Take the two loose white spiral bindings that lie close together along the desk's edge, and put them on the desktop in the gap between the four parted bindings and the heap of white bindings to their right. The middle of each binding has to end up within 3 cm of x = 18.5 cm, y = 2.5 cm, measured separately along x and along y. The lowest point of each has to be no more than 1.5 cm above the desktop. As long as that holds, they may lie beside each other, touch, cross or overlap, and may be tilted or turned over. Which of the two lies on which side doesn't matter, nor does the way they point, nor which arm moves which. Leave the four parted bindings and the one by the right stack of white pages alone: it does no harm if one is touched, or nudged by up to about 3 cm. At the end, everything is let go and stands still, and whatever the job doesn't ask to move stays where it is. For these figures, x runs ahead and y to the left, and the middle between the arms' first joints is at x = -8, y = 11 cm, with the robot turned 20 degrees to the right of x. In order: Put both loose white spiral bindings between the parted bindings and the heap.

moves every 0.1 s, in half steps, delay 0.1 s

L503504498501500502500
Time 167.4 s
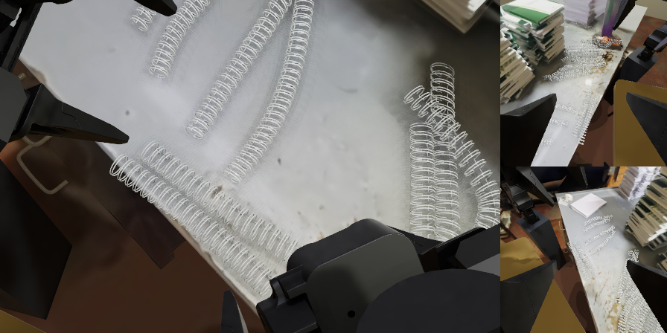C570 R508610277469565569590498543087 L486610306572565477471498404087

L511520495505502508500
L522538493512506519500
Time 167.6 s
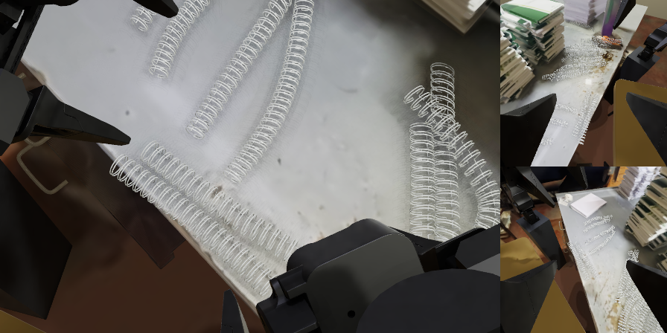C570 R508610277469565569590498543086 L486611306571567478471498404087

L530558491517510527500
L535574488520512532500
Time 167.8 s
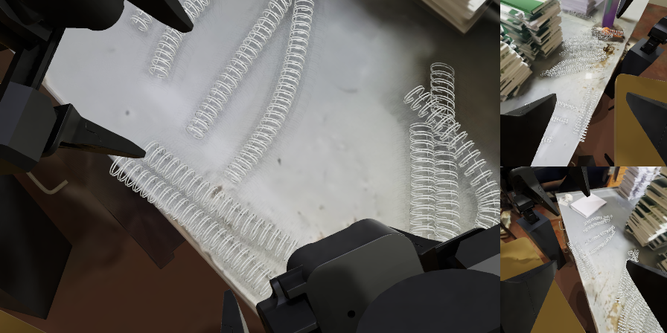C570 R508610277469565569590498543086 L489617305563575480468501405087

L535592485522514538500
L533602484524516542500
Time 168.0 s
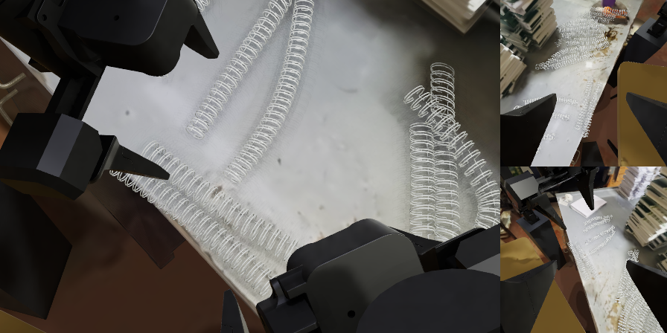C570 R508610277469565569590498543086 L493626304552584482463503407087

L528608488523518545500
L521612489523520545500
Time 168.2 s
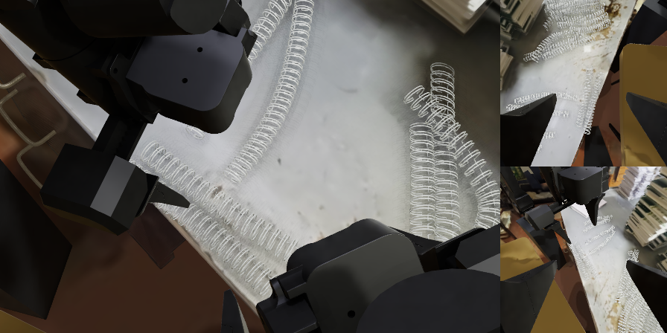C570 R508610277469565569590498543086 L495637302537592487457504410087

L514610492520520544500
L507604493519518542500
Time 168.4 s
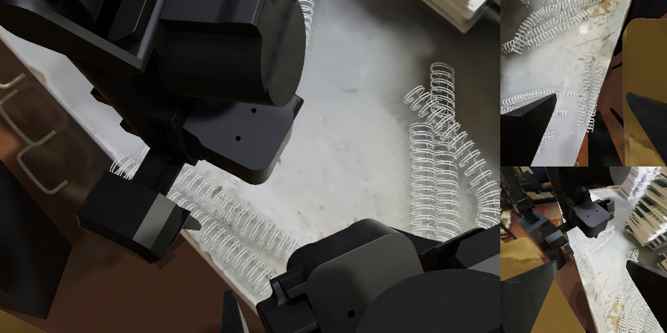C570 R508610277469565569590498543086 L496648302521597491450503413087

L501594494516516537500
L496578498513514532500
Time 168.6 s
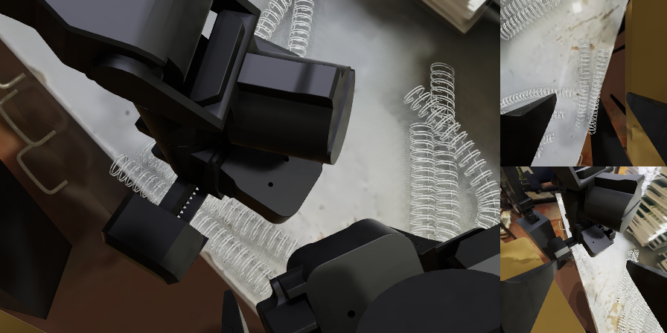C570 R508610277469565569590498543086 L496658301507600496445501416087

L496558500508512524500
L497534499504506514500
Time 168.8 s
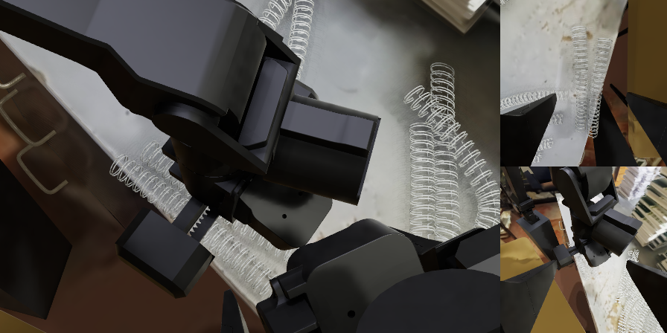C570 R508610277469565569590498543086 L495665301497600499442498419087

L499512498501502506500
hold
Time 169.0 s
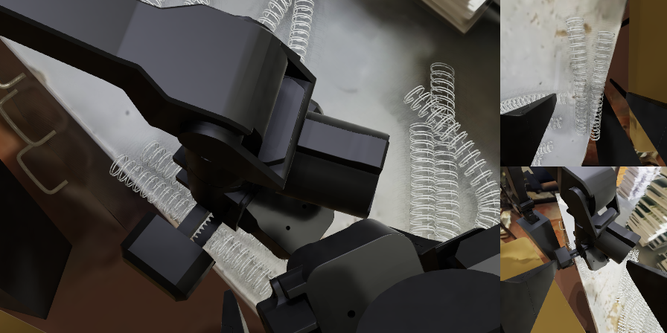C570 R508610277469565569590498543086 L495666301495600500441497420087

hold
hold
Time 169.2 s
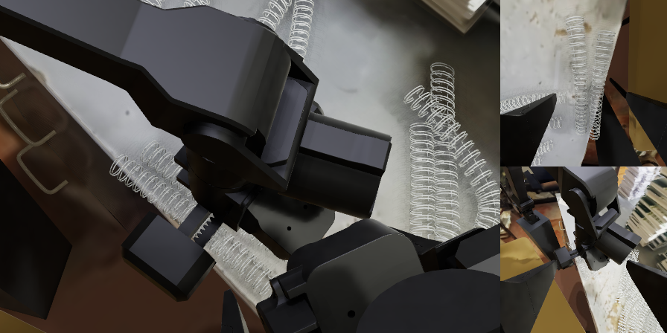C570 R508610277469565569590498543086 L495666301495600500441497420087

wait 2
L502512499499500498495
L503524498501500497495
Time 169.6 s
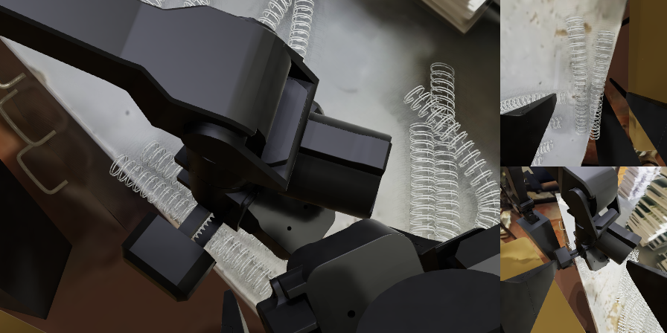C570 R508610277469565569590498543086 L495667301495600500441497420083

L503532498502500499492
L502522499500500500492
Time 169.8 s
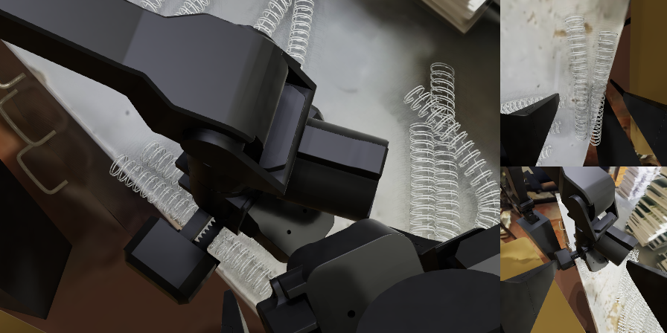C570 R508610277469565569590498543086 L496670301496600500441497420078

L500522500500500500494
L498526501
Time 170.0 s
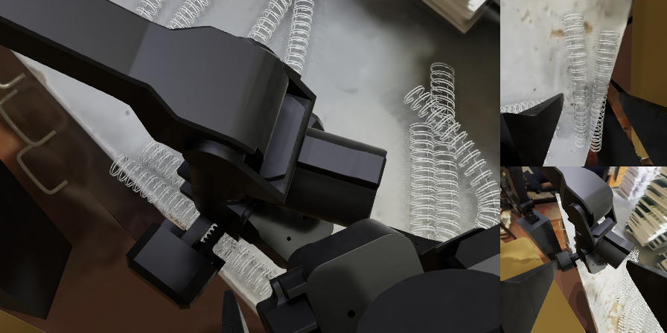C570 R508610277469565569590498543086 L496672301496600500441497420072

L500518500
L500518500
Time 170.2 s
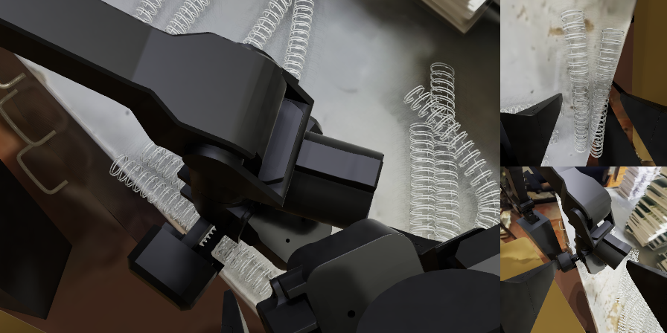C570 R508610277469565569590498543086 L496674301496600500441497420072

L500518500
L498516501
